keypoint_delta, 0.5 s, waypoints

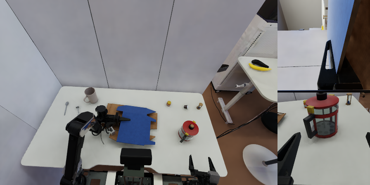R 344 743 149, 10 3 99, 99 7 -10, 97. L -48 787 387, 100 4 -4, -4 100 -1, 2. Camera 853, 2 78 62, 100 -3 0

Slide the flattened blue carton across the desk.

L519496488495496559494505560
